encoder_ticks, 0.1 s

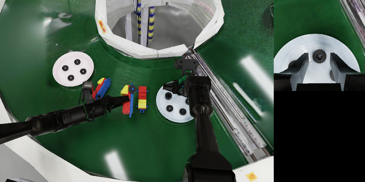R joints 11 132 -110 1 51 0, 542 -186 41, 39 8 -92, 20 -98 0, 37. L joints -25 111 -48 38 -57 -99, 404 -5 131, 59 -79 -13, 7 22 -97, 31. Camera 168 -115 748, 41 13 -90, 27 -96 -1
2174,3547,797,2060,2625,2047,37,1760,3316,1501,2478,1403,927,31

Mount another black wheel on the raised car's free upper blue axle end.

2172,3558,810,2064,2599,2046,37,1760,3317,1501,2478,1403,927,0
